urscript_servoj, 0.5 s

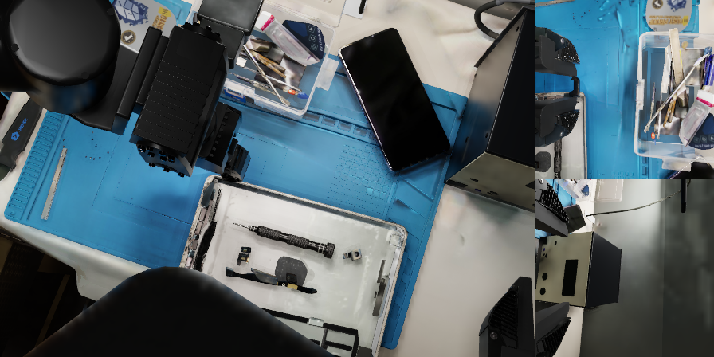R joints 72 -8 -7 -149 -7 -2 4, 268 -226 211, 95 14 -27, 15 -99 2, 82. L joints -68 52 -97 -121 145 16 76, 289 138 64, 0 3 -100, -2 -100 -3, 29. Camera 154 16 838, 17 6 -98, 31 -95 0
servoj([1.2541, -0.1478, -0.1151, -2.6073, -0.1239, -0.0353, 0.0746]) # right
rq_move(0) # right
servoj([-1.1907, 0.9084, -1.6995, -2.1060, 2.5319, 0.2782, 1.3240]) # left
rq_move(164) # left

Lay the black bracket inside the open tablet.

servoj([-1.2082, 0.8416, -1.7540, -2.1470, 2.5336, 0.1669, 1.3382]) # left
rq_move(173) # left
